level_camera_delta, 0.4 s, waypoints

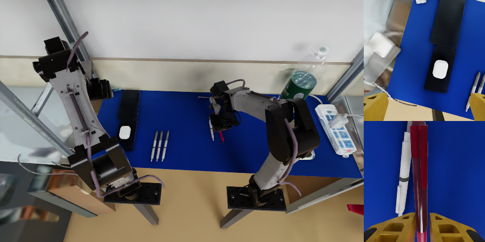R 157 779 465, -5 99 10, 97 2 25, 11. L -300 549 454, -8 91 40, 98 0 21, 76. Camera 828, 0 84 54, 100 1 0

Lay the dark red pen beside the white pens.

R463455492499461499494 L500500500500500500501
